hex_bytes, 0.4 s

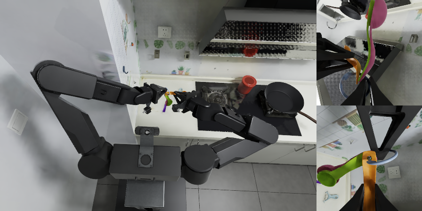R 96 756 511, -64 30 71, 9 -89 45, 14. L 39 740 521, 79 39 47, -60 34 73, 6. Camera 1271, 1 86 51, 100 -1 0

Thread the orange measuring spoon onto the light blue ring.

8077FD7D07F681080699A800800800800800800FFF
